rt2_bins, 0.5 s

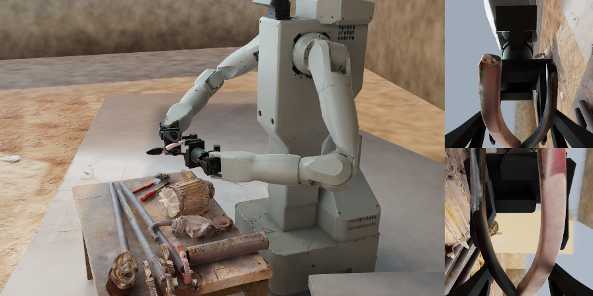R 509 -25 219, 9 100 -2, 0 2 100, 51. L 471 -13 219, 22 -98 0, 2 0 -100, 58. Camera 959 1764 889, -32 -88 -34, -94 34 0

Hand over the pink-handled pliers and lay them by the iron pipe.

0 129 127 127 128 128 128 230 128 126 130 128 127 128 205
